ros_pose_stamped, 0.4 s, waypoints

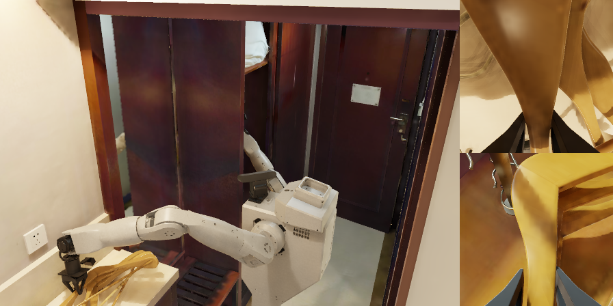R 710 -822 328, 81 -48 33, -3 -60 -80, 27. L 576 676 56, -20 16 -97, -97 -16 17, 23. Base. Head -43 18. Camera -532 1448 1196, 43 -81 -40, -88 -47 0
right_pose: {position: {x: 0.7100, y: -0.8219, z: 0.3277}, orientation: {x: -0.415, y: 0.403, z: -0.792, w: 0.195}}
right_gripper: {position: 0.0275}
left_pose: {position: {x: 0.5759, y: 0.6758, z: 0.0560}, orientation: {x: 0.749, y: -0.650, z: -0.129, w: 0.004}}
left_gripper: {position: 0.0227}
base: {forward: 0.0000, left: 0.0000, turn_left: 0.000}
head: {pan: -0.754, tilt: 0.313}

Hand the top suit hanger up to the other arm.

right_pose: {position: {x: 0.7094, y: -0.8236, z: 0.3149}, orientation: {x: -0.417, y: 0.400, z: -0.789, w: 0.210}}
right_gripper: {position: 0.0000}
left_pose: {position: {x: 0.5752, y: 0.6755, z: 0.0578}, orientation: {x: 0.749, y: -0.650, z: -0.130, w: 0.005}}
left_gripper: {position: 0.0000}
